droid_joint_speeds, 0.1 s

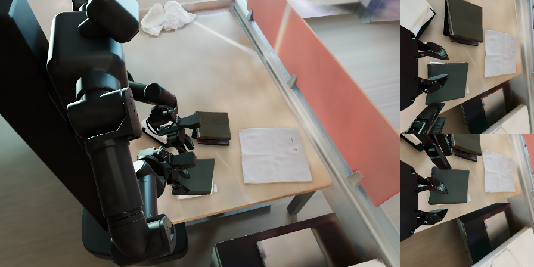R joints -13 -62 89 -134 -78 -20 -75, 185 -183 122, 42 -7 -90, -28 -96 -5, 48. L joints 9 10 -41 -120 59 62 67, 235 -46 119, 39 -17 -91, -28 -96 6, 48. Camera 116 -663 1122, 15 57 -81, 97 -25 0

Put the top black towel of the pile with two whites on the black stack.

[0.08, 0.39, -0.03, 0.61, -0.07, -0.20, 0.14, 0.54, -0.68, 0.13, -0.38, 0.86, 0.13, -0.54, -0.41, 0.53]
